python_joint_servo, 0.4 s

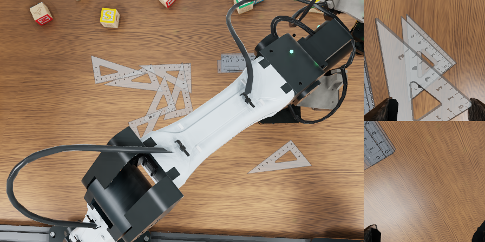R joints 2 119 96 -66 -1 -60, 401 -237 89, 1 1 -100, 88 -48 1, 72. L joints -50 124 103 -67 0 39, 279 -78 84, 2 -4 -100, -100 -3 -2, 54. Camera 139 2 851, 13 11 -99, 3 -99 -11
right.servo_j([0.030, 2.071, 1.674, -1.157, -0.012, -1.047])
right.gripper.move(0.072)
left.servo_j([-0.869, 2.164, 1.805, -1.162, -0.003, 0.675])
left.gripper.move(0.054)

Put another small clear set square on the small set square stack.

right.servo_j([0.030, 2.071, 1.677, -1.159, -0.012, -1.047])
right.gripper.move(0.074)
left.servo_j([-0.871, 2.191, 1.801, -1.170, -0.020, 0.673])
left.gripper.move(0.050)
